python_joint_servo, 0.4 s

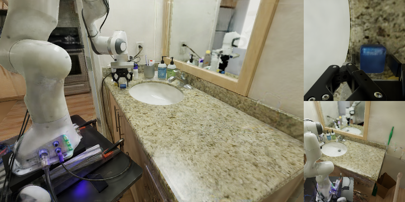R joints 16 20 9 -128 -6 147 -22, 494 235 13, -1 0 -100, -77 64 0, 60. Camera -97 -567 382, 67 60 -45, 67 -74 1
arm.servo_j([0.279, 0.345, 0.159, -2.230, -0.105, 2.571, -0.375])
arm.gripper.move(0.060)

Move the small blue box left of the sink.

arm.servo_j([0.267, 0.257, 0.172, -2.239, -0.077, 2.493, -0.398])
